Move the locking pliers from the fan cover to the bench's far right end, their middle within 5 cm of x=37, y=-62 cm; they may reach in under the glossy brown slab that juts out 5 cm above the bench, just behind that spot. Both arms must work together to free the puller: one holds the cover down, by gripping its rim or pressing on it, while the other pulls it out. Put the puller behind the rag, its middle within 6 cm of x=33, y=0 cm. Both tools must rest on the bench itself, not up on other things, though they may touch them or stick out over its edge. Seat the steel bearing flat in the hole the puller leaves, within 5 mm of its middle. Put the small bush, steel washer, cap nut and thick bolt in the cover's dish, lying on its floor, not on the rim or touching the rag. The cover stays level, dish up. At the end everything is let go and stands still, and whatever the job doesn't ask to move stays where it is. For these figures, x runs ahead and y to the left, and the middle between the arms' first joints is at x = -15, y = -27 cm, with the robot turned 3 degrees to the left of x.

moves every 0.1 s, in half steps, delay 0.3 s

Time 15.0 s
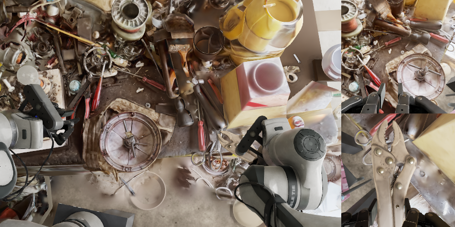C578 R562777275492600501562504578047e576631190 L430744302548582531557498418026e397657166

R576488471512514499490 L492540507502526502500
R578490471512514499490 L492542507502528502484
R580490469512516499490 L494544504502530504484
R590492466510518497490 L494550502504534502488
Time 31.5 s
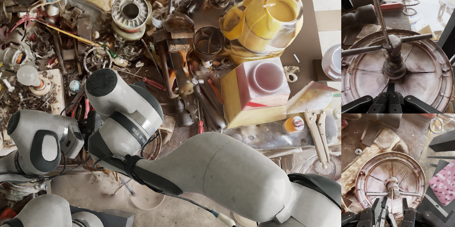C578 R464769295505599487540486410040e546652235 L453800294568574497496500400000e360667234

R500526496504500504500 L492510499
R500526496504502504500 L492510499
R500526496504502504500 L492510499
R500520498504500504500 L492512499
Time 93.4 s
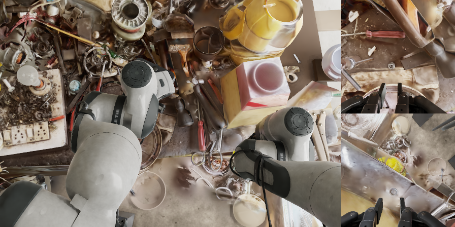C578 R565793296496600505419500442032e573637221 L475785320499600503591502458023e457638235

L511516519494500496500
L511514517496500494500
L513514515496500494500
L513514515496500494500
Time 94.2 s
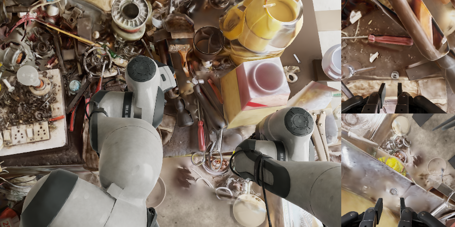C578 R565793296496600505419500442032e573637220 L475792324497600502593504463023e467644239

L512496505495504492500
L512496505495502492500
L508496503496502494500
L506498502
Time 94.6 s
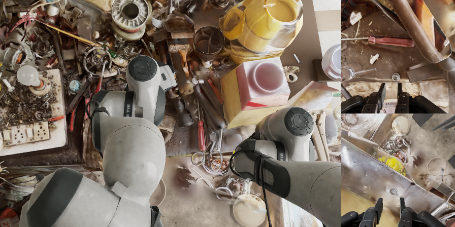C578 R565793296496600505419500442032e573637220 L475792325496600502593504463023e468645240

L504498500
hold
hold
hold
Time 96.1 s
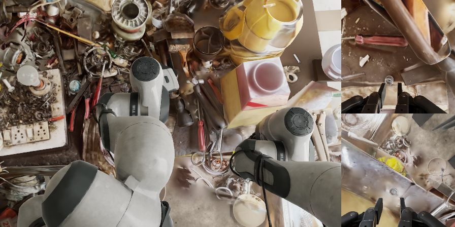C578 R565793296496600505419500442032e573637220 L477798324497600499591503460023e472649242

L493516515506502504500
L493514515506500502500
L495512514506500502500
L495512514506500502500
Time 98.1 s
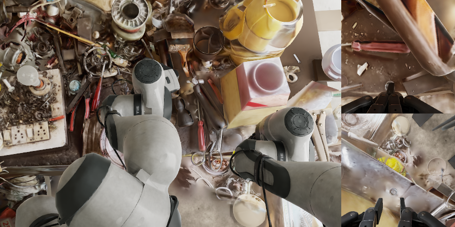C578 R565793296496600505419500442032e573637220 L477803326496600502591504459000e475652245

L490512497
L490510497
L490510497
L490510497
L490510497
L490510497
L490510497
L490510497
L490510497
L490510497
L490510497
L490510497
L490510497
L490510497
L490510497
L490510497
L490510497
L490502499
L490492499
L492492503500500504528
L494490506500500504528
L494492504500500504524
L494492502500500504515
L494492502500500504505
L496490504
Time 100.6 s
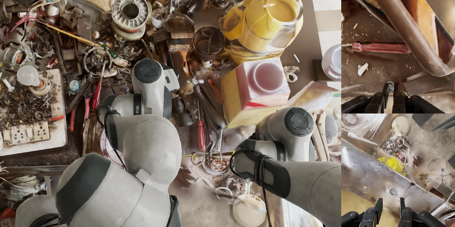C578 R565793296496600505419500442032e573637220 L477803327496600502591504459018e475652245

L498488504
L498490502
L500492500
L502494496
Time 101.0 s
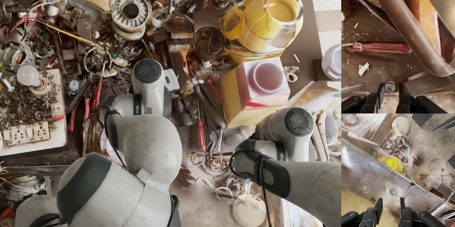C578 R565793296496600505419500442032e573637220 L477803327495600502591505458028e476653245

L502496496
L502498496
hold
hold
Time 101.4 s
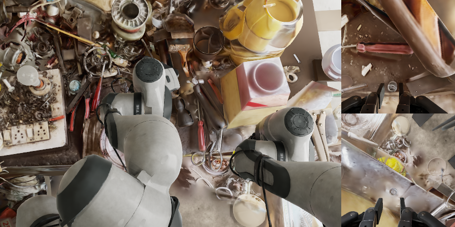C578 R565793296496600505419500442032e573637220 L476802327494600502591506458028e476653244

hold
L500504500
L500510500
L498514500
L498520500
L498520500
L498518502
L498516504
L498514506
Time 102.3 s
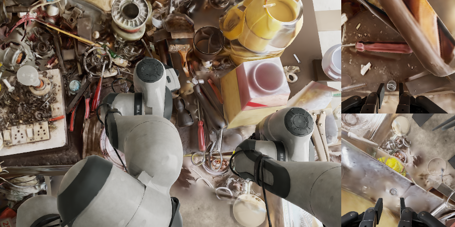C578 R565793296496600505419500442032e573637220 L477802327494600502591506458028e476653244

L501510508502500498472
L501506510504502498472
L501502508504502500475
L500502504502502500484
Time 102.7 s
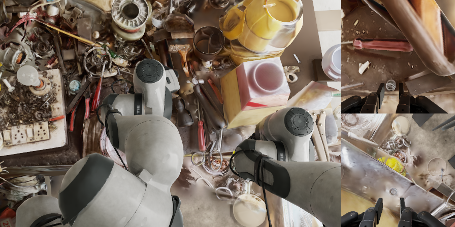C578 R565793296496600505419500442032e573637220 L476804326494600501591506459026e476653245

L500502502502502500484
L500502500500502500484
hold
hold
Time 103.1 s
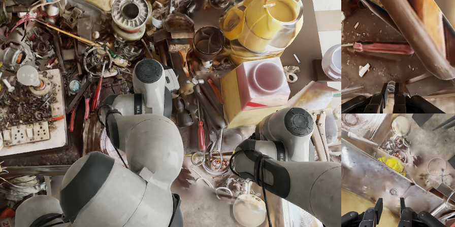C578 R565793296496600505419500442032e573637220 L476804327495600502591506459015e476654246

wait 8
R500522500 L500482498
R498544502 L504464498
R498552502 L505436488
R498558506 L510410475
R499552508 L516402463
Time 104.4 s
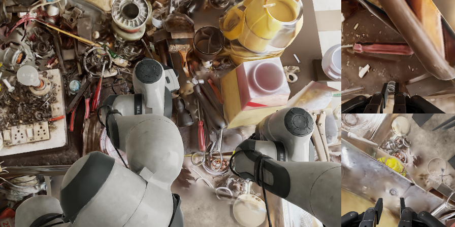C578 R565793296496600505419500442032e572638221 L476804327495600502591506458015e476653245

R499544512 L509418429498512494490
R499536514 L499442402494526494490
R499528518 L490464378493534492490
R499524520 L487476373493540490490e362422469
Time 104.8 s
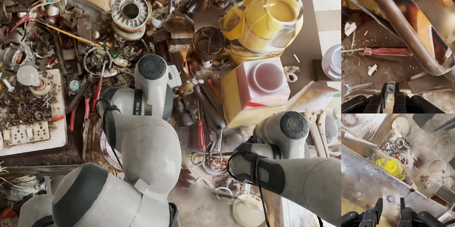C578 R565799294497600505419500441032e572640225 L477795329492600505589509456015e474650240

R501522520 L493484392495534490490
R501522518 L495494394493534486490
R501522518 L497502398495534486490
R501520518 L502504416495528488490
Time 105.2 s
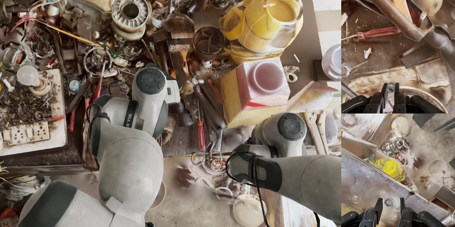C578 R565801294497600505419500441032e571641228 L474790317490599504580510441015e465642234

R503520518 L507518427495518488490
R503520518 L510528443495510488490
R503520518 L507532455497506490490
R503518518 L502526470500502494490
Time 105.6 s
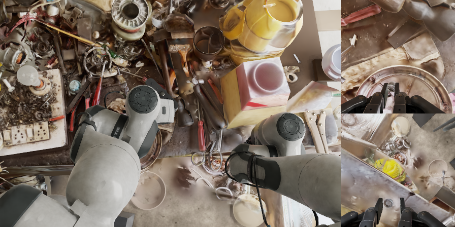C578 R564802294497600505419500441032e571642229 L472791305493600504570508429015e455637233

R503516518 L497524482
R503516518 L497520488
R503514518 L495520490
R503514516 L495518492
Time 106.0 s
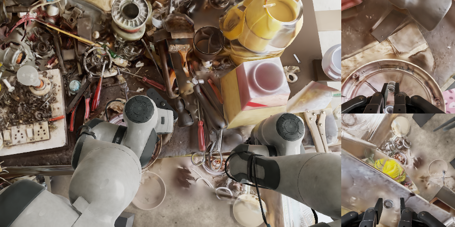C578 R564803294497600505419500442032e571642230 L473795301496600502569505428015e455637234

R503512510 L498512494
R500506506 L500512498
L502512500
R500500500 L500500500500500500490
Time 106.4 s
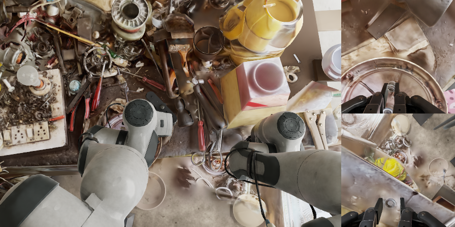C578 R565804296496600505419500442032e571643232 L472799299496600502569504428015e458639235

L500500500
hold
hold
hold
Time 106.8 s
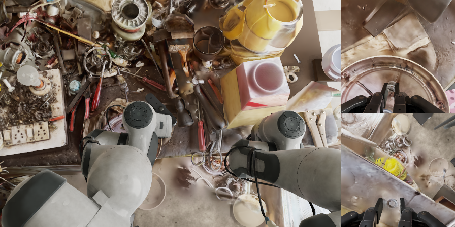C578 R565805297496600505419500442032e572644233 L472801299496600502569505428015e460640236

hold
R500500498500500500492 L502496500500500500514
R500500498500500500492 L502496500500500500511
R500500498500500500485 L502496500500500500511
R500500496498500500491 L502498498
R500500496498500500493 L502498498
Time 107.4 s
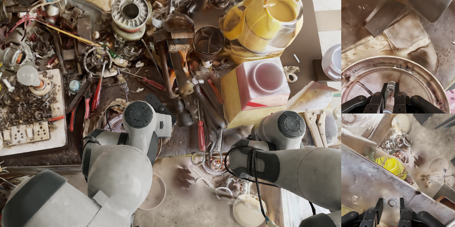C578 R565805297496600506419500442024e572644233 L472801299496600502569505428023e460640236

R500500494 L502498496
R500500494
R500500494
R500500494 L502500496
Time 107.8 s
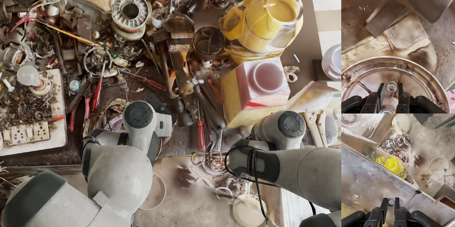C578 R565805297496600506419500442017e572644233 L472801299496600502569505427026e460640236

R500500494 L502500496
R500500494 L502500496
R500500494 L502500496
R500500494498500500484
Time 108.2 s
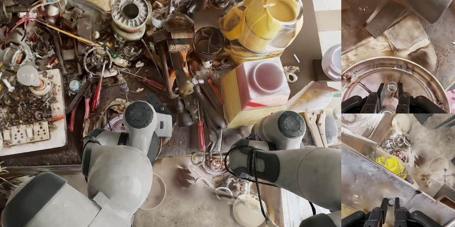C578 R565805297496600506419500442017e572644233 L472801299495600503568505427026e460640236

R500500494498500500484
R500500494498500500484
R500500494
R500500494
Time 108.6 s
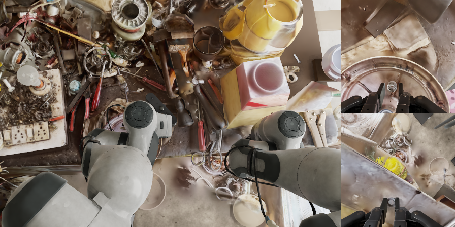C578 R565805297496600506419500442017e572644233 L472801299495600502569505428026e460640236

R500500496
R500500496
hold
hold
hold
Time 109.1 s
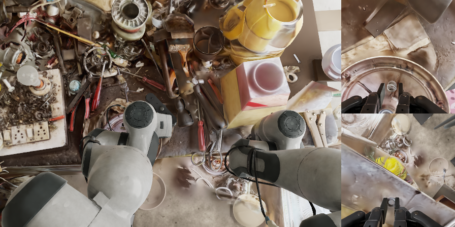C578 R565805297496600505419500442017e572644233 L472801299495600502569505428026e460640236

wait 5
R502482498 L496466500
R502462496 L494430500
R495422484 L468402504500498494500e381448434
R487384481 L446388502499496488500e412458388
R454368477508492497490 L414382502499494484500e442472360
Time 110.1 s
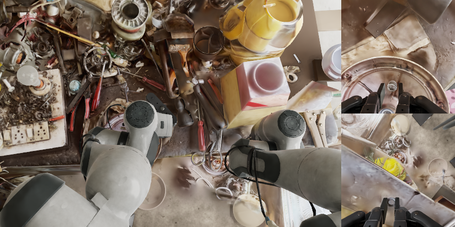C578 R565805296496600504419499442017e572643231 L472799300494600503568506427026e459639235

R424366473508484495490 L385372514503496482500e469484338
R436400478508486497490 L401380523507500483500e484490349
R433432486508484497490 L404370539513500481500e495498342
R462460497508488497490 L435378544517502481500e500502358
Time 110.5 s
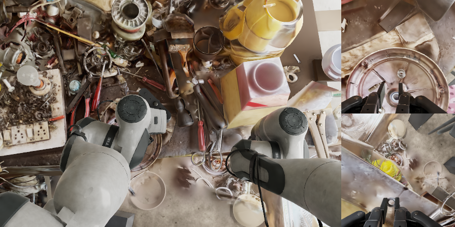C578 R561794293495600501421497439017e572638222 L466791299494600500570505429026e451635229

R450474501506484496490 L439376550519504483500e509508361
R434476504506480496490 L443382550521504485500
R438476508506482496490 L459408543519504491500
R427472513506480498490 L457414541518504493506
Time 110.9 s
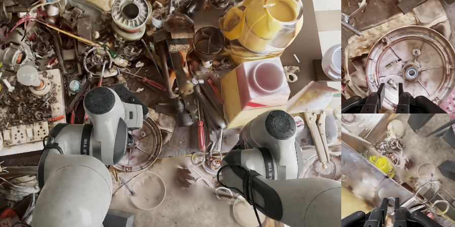C578 R551785289496600500426497432017e571634211 L452783299499600497573498431026e448634219

R419468517506478498490 L453416539518502493506
R409466518506474498490 L443410542518500493500
R425470521508480497490 L457422541518502495500
R423472521506478498490 L453418541518500495519
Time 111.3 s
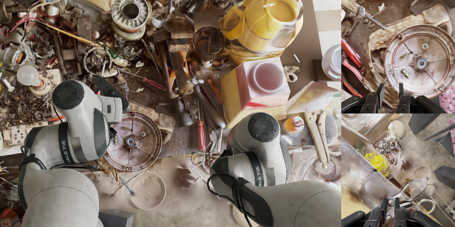C578 R541785285497600499435497424017e569634210 L442772302505600500573497432032e449634208

R419476521506476496490 L445414542518496495519e539524451
R407478522506472496490 L433406545520494495515e545526455
R422484525506478498490 L445414544518496497505
R416490528504480498490 L449408548520496497518
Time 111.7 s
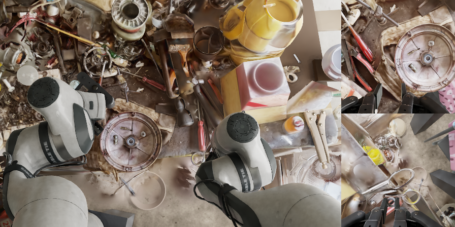C578 R531782284498600498444497417017e567634209 L436767303507600502575496434041e449635203

R412496530504480498490 L449404548520496495519
R400498531504476498490 L439398550522494495516
R416498532506482500490 L449410546520496497506e545520489
R412502532506482500490 L445408544518496497519e550520499
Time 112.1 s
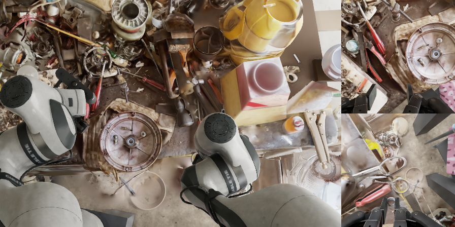C578 R519781283500600497456497410017e564635210 L425759304509599506579496439064e454637200

R408504534506482500490 L441404544518496497519
R398506535506480500490 L435396548520494497516
R412504534506486502490 L451408547518498497506
R408508534506486502490 L473426542516502499500e539516509
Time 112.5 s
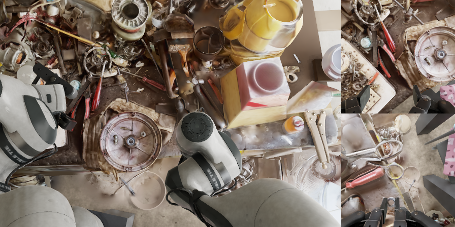C578 R509781283500600497465497406017e561636214 L417752305511599509582496443078e456638200

R404512537506484502490 L488442537514504501500e541518509
R394514537506480502490 L498452534514506503500
R410510536506486502490 L500454534514506503500
R410520536506486502490e448538538 L502454534514506503500
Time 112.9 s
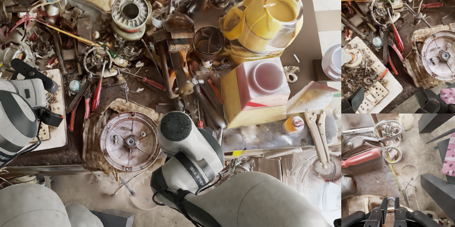C578 R497783284500600497474497403017e556639218 L410746307513598512584495446089e459639202

R410528536506484500490e443544540 L502454534514506503500
R412532538506482500490 L502462528510506503500e534518502
R430542537506486500490 L501474518506504502500e532516506
R453548539506490502490 L499488508
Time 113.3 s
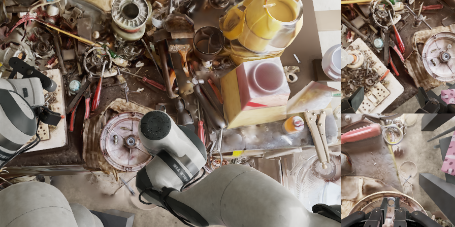C578 R486786285500600497482497402017e551643223 L409744309513598514584497446089e462640203

R471548540506494502490 L496496502
R477534540508496501490
R475526540510496503490 L502504500
R472520538512498505490 L502504500
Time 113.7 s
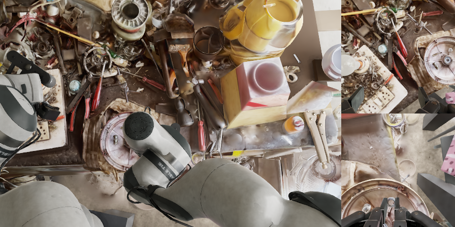C578 R478792284502600495488496401017e545648228 L410740312512598517583500444089e466642203

R472518536512498505490 L502504500
R474518536512498505490 L500504500
R474516536512498505490 L500504500e508502505
R474516536512498505490e474516502 Le509504507
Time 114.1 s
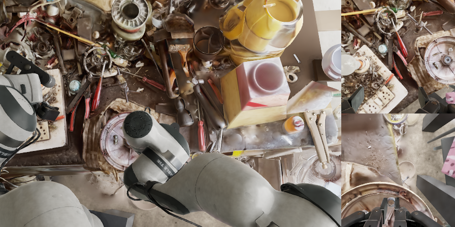C578 R479797285503600494488495401017e543651231 L410739311512598517583500444089e466642203

R476520534512500505490e472518502
R478520530510500505490
R478514528508500505490
R480508527508500505490
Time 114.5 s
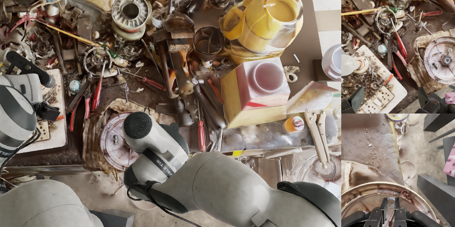C578 R478799286503600495489496401017e542652232 L410740311513598517583499444089e467643204

R480504527508500505490
R480502527509500507490
R480502525509500507490
R482500523506500506490
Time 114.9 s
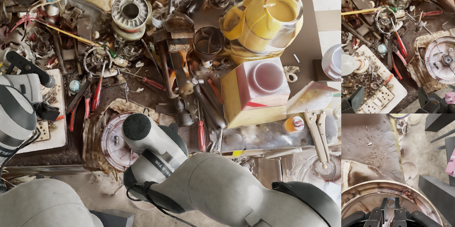C578 R478801286503600496489497401017e540653232 L410740311513598517583499444089e467643204

R485498515504500504514
R489496509502500502510
R492496505500500502510
hold
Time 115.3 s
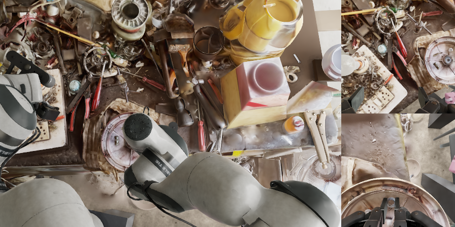C578 R476802289501600499489499401017e539654232 L410740312513598517583499444089e467643205

hold
hold
hold
hold
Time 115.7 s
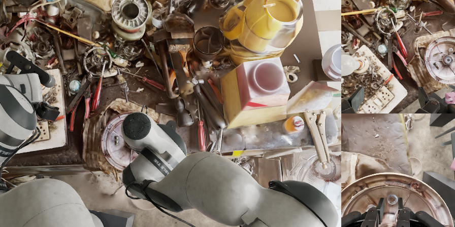C578 R475801289500600500489500401026e539654232 L410740312512598517583499444089e467643204

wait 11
R500472496
R500446496
R514416495500496498500
R528392492500492496500
R559378482500486496500
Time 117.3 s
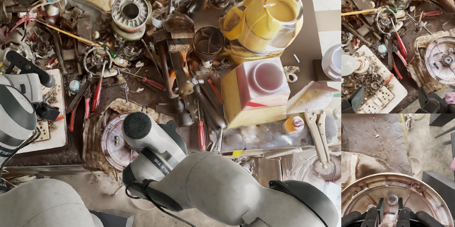C578 R475800290499600499489499401026e540653231 L410740312512598517583499444089e467643204

R584374470500480494500
R610376461500478494500
R621380454499476492500
R629386449501472492510
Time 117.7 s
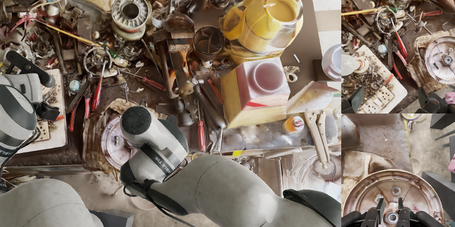C578 R477788291500600500494500400026e545648227 L410740311512598517583499444089e467643204

R631392447501468490510
R633398445503466490519
R635404447503466490511
R639408449503466490520
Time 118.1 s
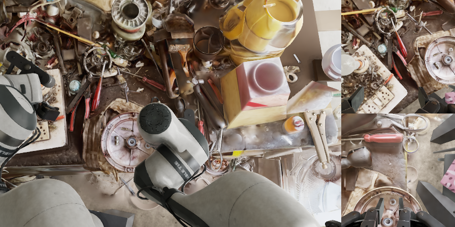C578 R492772288503600500507500400032e556638215 L410740311512598517583499444089e467643204

R641410450505464490511
R643410452505464490521
R643410452507464489512
R643412454507464489521
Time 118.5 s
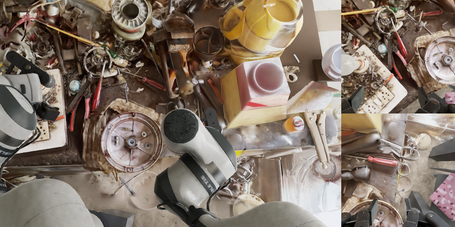C578 R508759283507600501525499403052e567632199 L410740311512598517583499444089e467643204

R643412454507464489513
R641414454507464489521
R639416455507464489514
R602442463506476494511
